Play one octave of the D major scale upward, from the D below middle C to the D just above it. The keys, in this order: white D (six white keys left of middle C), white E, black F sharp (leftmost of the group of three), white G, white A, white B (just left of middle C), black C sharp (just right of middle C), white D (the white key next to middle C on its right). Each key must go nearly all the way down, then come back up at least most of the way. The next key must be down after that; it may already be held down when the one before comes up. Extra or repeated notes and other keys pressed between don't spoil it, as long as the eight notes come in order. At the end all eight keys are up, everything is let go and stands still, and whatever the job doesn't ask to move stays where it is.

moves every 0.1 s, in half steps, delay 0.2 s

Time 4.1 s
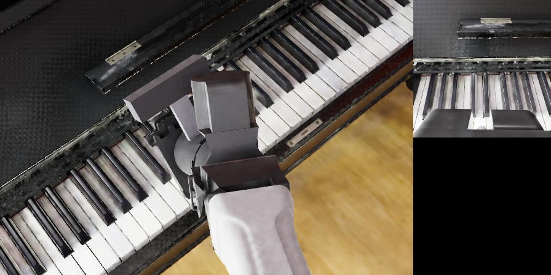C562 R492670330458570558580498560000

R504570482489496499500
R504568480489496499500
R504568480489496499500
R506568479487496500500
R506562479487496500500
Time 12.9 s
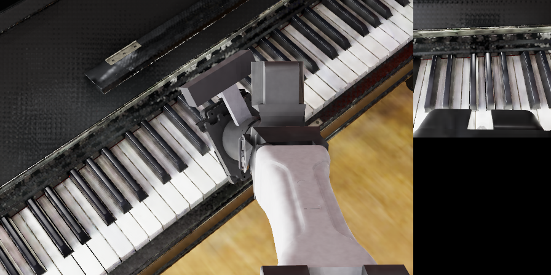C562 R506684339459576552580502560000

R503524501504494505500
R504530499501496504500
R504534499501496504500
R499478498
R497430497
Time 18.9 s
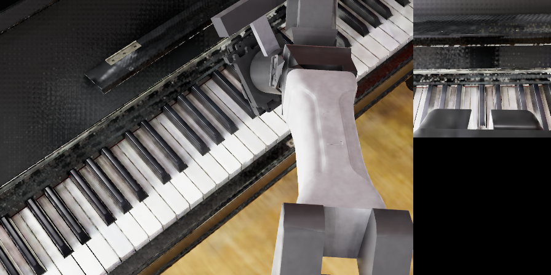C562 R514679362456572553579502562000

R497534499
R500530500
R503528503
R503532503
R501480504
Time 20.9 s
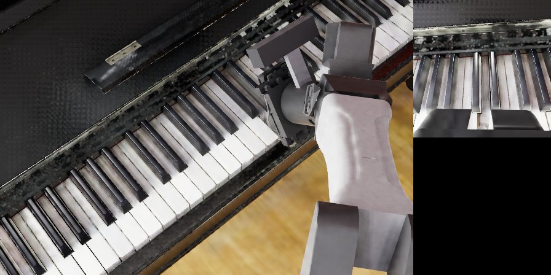C562 R523687354455573551579507561000

R510478509509498489500
R507428508506500487500
R517388494506500487500
R529350480506500487500
R547344457507500489500
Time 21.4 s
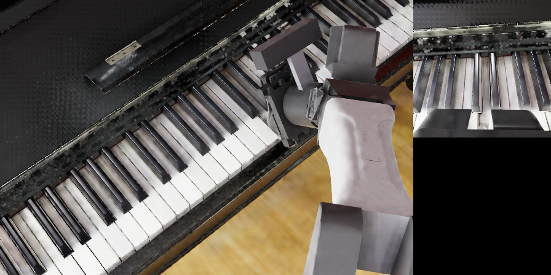C562 R523686354453572551579508561000

R542366461509500489500
R557378449509500490500
R544410462508500491500
R528434470504498494500
R510446480504496494500
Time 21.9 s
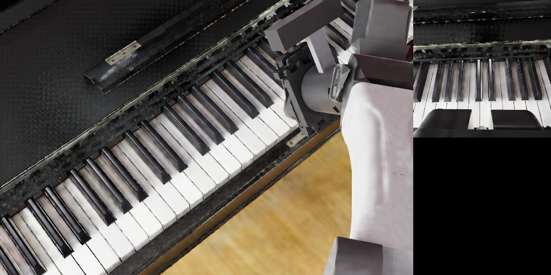C562 R528670349455572552579505561000

R501450485504496494500
R502448489507496496500
R504446492509496495500
R503448497509498495500
R504454501509498497500
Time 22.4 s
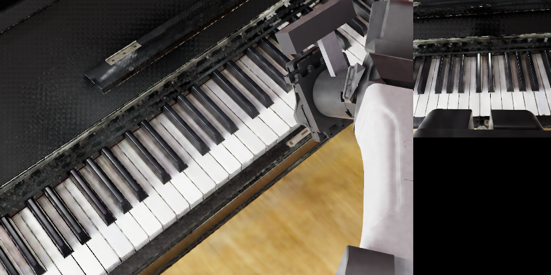C562 R530669346455574551579506561000

R504470505508500497500
R503490503
R502508499
R502512499
R502512499
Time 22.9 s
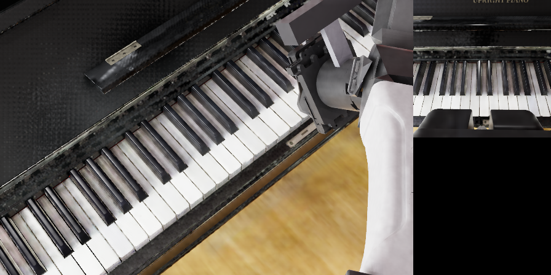C562 R530661346456572554578501563000

R502512499
R502512499
R502512499
R502510499
R502510499
R502510499
R502510499498500501540
R502510499498500501540
R502510499498500501540
R500510500498500501540
R498510501498500501527
R498508501498500501517
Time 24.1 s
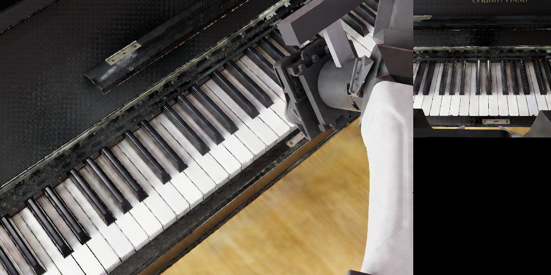C562 R530661346456572554578501562047

R498508501
R499506503
R498506501
R498506501
R498504501
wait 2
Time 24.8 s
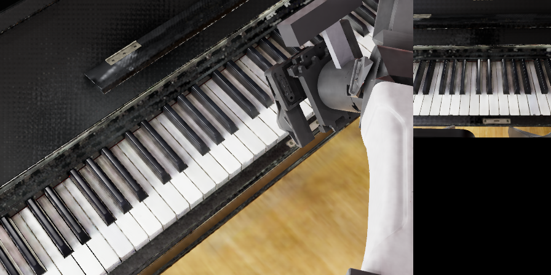C562 R530662345456572553578502562074

hold
hold
hold
hold
hold
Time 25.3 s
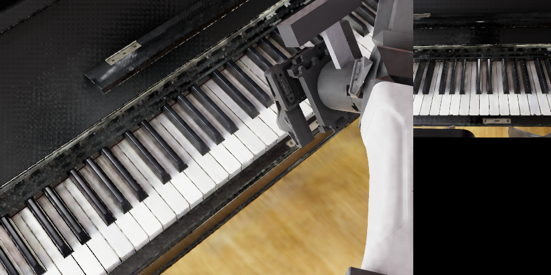C562 R530662345456572553578502562074

hold
hold
hold
hold
hold
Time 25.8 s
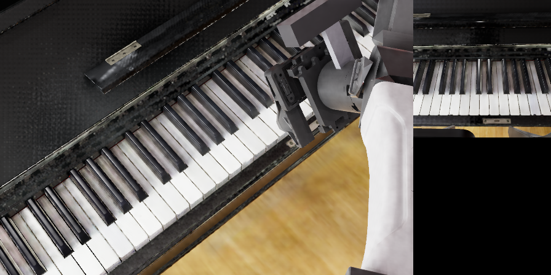C562 R530662345456572553578502562074

hold
hold
hold
hold
hold
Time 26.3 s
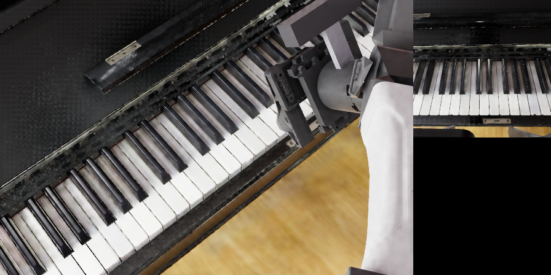C562 R530662345456572553578502562074

done
